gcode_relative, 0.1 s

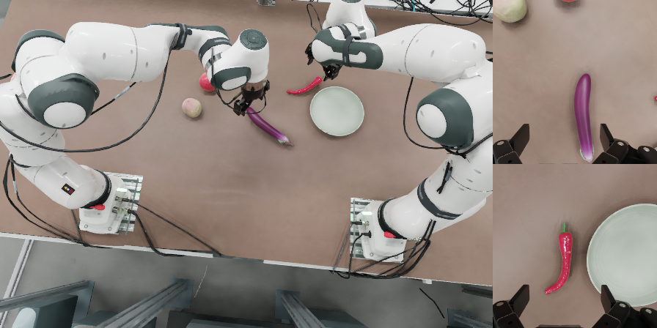R 529 -241 138, -3 1 -100, -73 -68 1, 89. L 342 3 167, -1 0 -100, 75 -66 -1, 89. Camera -141 -15 1136, 26 2 -96, 9 -100 1

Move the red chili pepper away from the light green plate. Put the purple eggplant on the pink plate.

T1 G91 G1 X-0.5 Y1.4 Z-3.6 A-0.1 B0.0 C0.2 S89.0
T2 G91 G1 X-2.0 Y-6.0 Z-5.2 A0.1 B0.0 C0.4 S89.0
